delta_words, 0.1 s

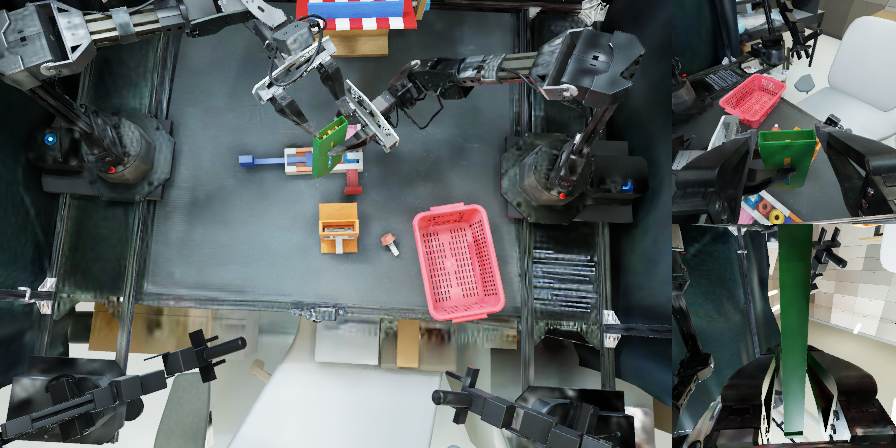R -14 836 296, -77 5 -63, 63 -1 -78, 17. L -14 749 310, 58 30 -76, -77 -12 -63, 58. Camera 1048, 0 98 18, 100 0 0

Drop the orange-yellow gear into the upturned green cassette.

R right 0 close 15 L right 1 up 26 tipright 1 open 1
